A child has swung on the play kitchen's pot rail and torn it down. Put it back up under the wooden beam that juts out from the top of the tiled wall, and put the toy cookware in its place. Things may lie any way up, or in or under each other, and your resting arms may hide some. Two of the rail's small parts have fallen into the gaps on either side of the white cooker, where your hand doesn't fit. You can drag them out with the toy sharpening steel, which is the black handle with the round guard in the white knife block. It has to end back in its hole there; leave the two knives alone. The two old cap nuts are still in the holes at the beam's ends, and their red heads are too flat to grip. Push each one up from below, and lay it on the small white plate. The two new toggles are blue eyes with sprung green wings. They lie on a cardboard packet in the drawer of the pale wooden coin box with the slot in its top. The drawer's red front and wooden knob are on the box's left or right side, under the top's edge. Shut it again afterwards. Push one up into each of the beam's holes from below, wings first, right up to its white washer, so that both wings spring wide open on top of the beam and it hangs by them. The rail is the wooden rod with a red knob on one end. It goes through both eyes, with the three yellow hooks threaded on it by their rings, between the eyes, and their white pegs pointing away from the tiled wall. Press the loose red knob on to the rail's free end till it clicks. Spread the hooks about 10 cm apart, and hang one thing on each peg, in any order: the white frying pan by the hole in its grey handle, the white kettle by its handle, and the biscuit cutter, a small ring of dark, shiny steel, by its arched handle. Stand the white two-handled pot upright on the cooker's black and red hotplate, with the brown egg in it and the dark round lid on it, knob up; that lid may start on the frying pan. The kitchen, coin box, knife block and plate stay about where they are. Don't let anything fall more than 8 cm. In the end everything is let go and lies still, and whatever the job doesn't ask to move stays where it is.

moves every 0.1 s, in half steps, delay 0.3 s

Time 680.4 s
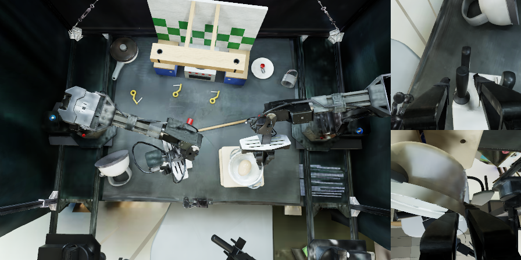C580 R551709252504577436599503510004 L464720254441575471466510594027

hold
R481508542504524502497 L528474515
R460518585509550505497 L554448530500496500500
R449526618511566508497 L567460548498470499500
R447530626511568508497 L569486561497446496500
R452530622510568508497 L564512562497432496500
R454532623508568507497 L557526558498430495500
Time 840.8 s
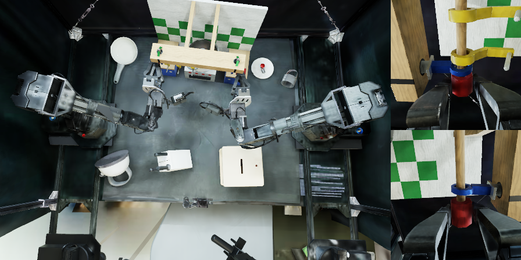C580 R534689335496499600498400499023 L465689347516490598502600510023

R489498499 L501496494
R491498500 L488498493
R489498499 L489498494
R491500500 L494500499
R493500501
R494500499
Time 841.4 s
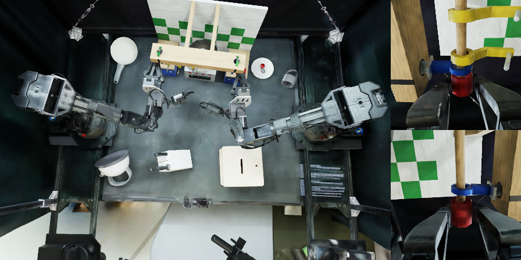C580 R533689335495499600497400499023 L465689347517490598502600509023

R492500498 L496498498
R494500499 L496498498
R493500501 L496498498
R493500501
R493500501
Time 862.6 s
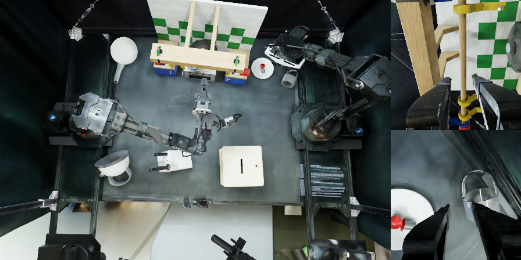C580 R592745358538592503576470442024 L499689328516495599500600505024

L437506520
L451506528502502501500
L472506519
L484504512
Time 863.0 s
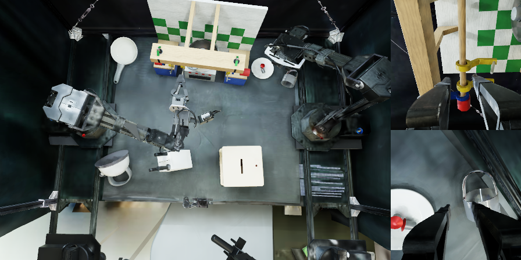C580 R591745358538592503576470442024 L485689330516495599500600505024

L492502507
L493502505
L494500506
L493502505
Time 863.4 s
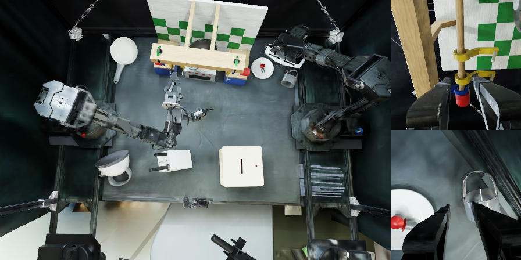C580 R591745358538592503576470442024 L481690332518495598500600505024

L493502505
L493502505
L494502506
L494500506
L494502506
L495502504
L493502505
L496500523
L498500542
L497498551
L497500551501498498500
L498502542
L499502540
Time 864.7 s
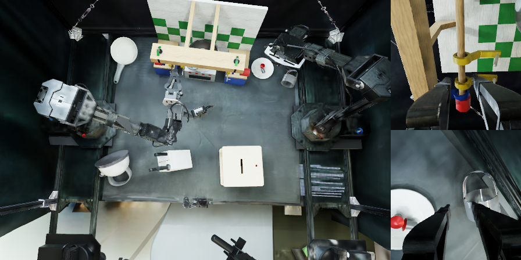C580 R591744358538592503576471442024 L482689336518495598500600505024

L497502526500498500492
L495500513500498500492
L494500506500500500495
L496502503
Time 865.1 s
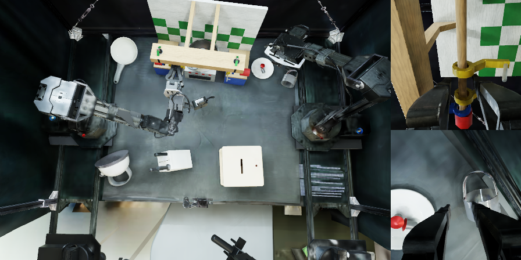C580 R591744358538592503576471442024 L482689343517494598501600506022

L495502502
L494502503
L509504500
L522504498
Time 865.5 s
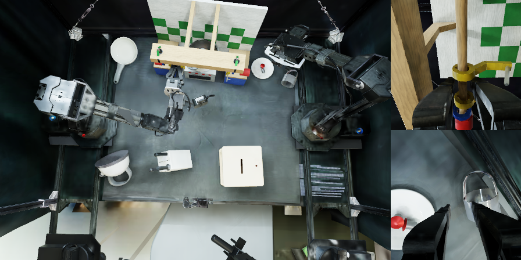C580 R591744358538592503576471442024 L482689344518494598501600505016

L539502496
L551504494
L558504493
L563504493
L557502497
L549502495
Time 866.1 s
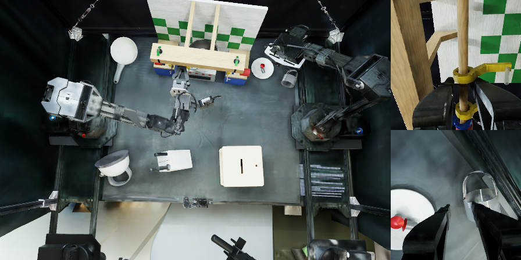C580 R591744358538592503576471442024 L490689343518494598501600505016

L527502496500500500508
L513504498500500500508
L505502498500500500505
L505504498
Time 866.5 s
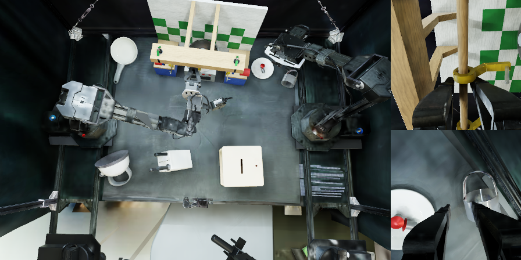C580 R591744358538592503576471442024 L497689342518494598501600505018

L505502498
L505502498
L505504498
L503502499
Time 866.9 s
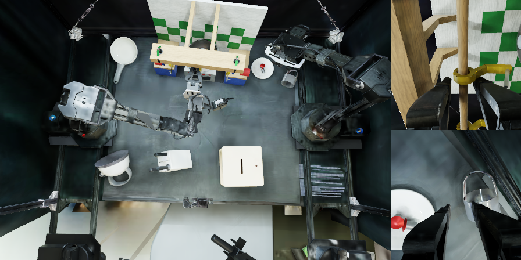C580 R591744358538592503576471442024 L498689342518494598501600505024

L503502499
L505504498
L505504498
L505504498
L503502499
L503502499
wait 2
R515500493481488497500
R531498485464478492500
R542496482456474489500
R543494480453472490500
R545500477455474491500
R547510473457476490500
R540532476474486493500
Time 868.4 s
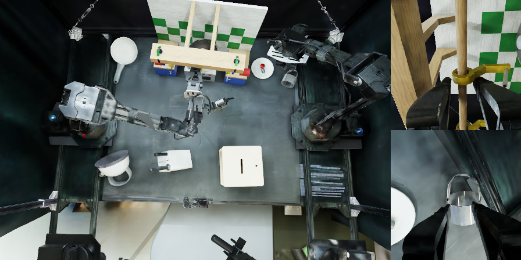C580 R597743356543590490581457460024 L498689341518494598501600505024

R537552479487494495500
R534554480494498499500
R528548481
R519530485
